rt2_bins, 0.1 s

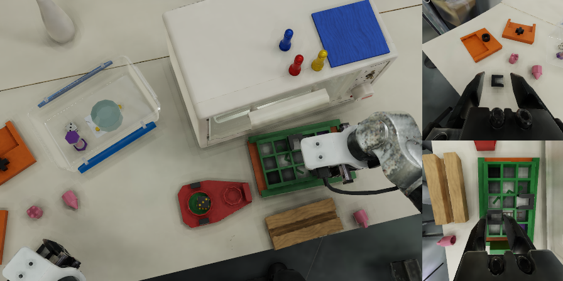R 265 -203 35, 0 40 -92, 100 -1 -1, 25. L 218 281 50, 60 52 -61, 65 -76 0, 42. Camera 142 16 819, 25 -5 -97, -21 -98 0

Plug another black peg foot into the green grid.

0 128 128 128 128 128 128 136 128 127 122 128 128 128 123
